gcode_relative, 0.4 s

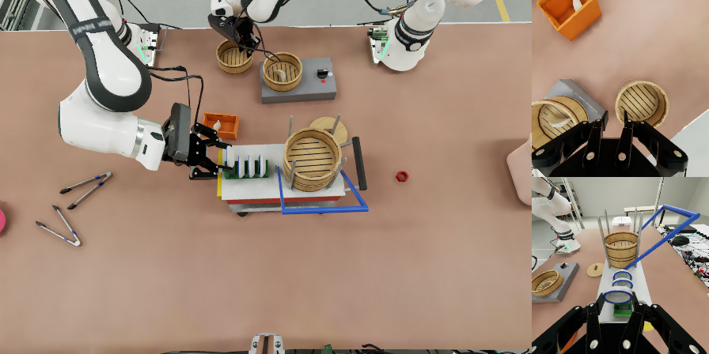R 524 -83 257, -5 80 -60, 100 5 -2, 60. L 31 -64 102, 0 0 -100, -68 -73 0, 36. Camera 829 27 933, -35 -2 -94, 0 100 -2

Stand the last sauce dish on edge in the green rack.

T1 G91 G1 X0.0 Y0.8 Z-0.4 A0.3 B0.0 C-0.1 S20.1
T2 G91 G1 X0.3 Y0.1 Z-0.5 A0.1 B0.2 C0.1 S35.9
